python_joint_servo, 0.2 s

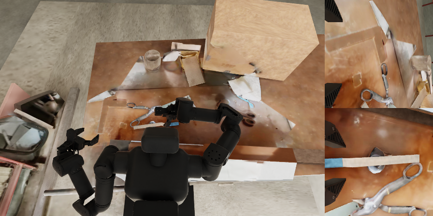R joints -71 -39 78 -128 -32 77 41, 377 -21 110, 6 28 -96, 99 11 9, 61. L joints 36 9 62 -135 5 39 -74, 263 457 149, 75 -28 -60, -36 -93 -2, 108. Camera -169 -26 1324, 47 2 -88, 4 -100 0
right.servo_j([-1.234, -0.676, 1.366, -2.232, -0.561, 1.341, 0.714])
right.gripper.move(0.061)
left.servo_j([0.624, 0.163, 1.082, -2.356, 0.085, 0.672, -1.291])
left.gripper.move(0.108)

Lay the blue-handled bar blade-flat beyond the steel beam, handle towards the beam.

right.servo_j([-1.300, -0.631, 1.441, -2.173, -0.535, 1.289, 0.771])
right.gripper.move(0.060)
